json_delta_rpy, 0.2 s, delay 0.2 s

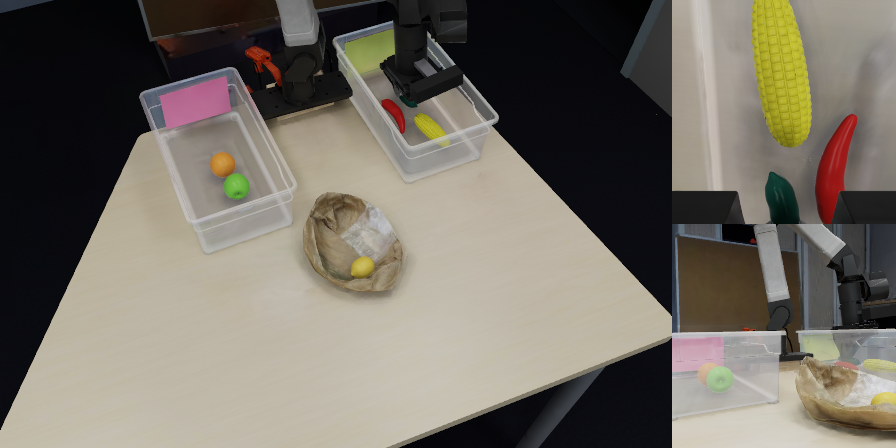R 45 196 31, 4 11 -99, 10 -99 -11, 16. Camera 887 -258 880, -55 21 -81, 35 94 0

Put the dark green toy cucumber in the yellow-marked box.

{"arm": {"position": {"x": -0.6, "y": 0.4, "z": -1.2}, "grip": 0.51}}
